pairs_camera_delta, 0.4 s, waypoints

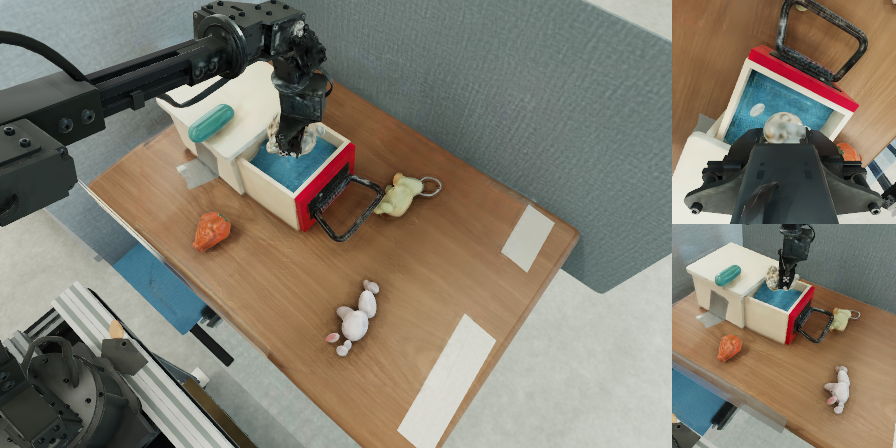R -49 -108 548, -2 45 89, -20 87 -44, 38. Camera 560, 1 -46 -89

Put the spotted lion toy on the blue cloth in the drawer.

position x=-3 y=+9 z=+25 rotation rx=-0.6 ry=-0.3 rz=-0.2 grip=-38
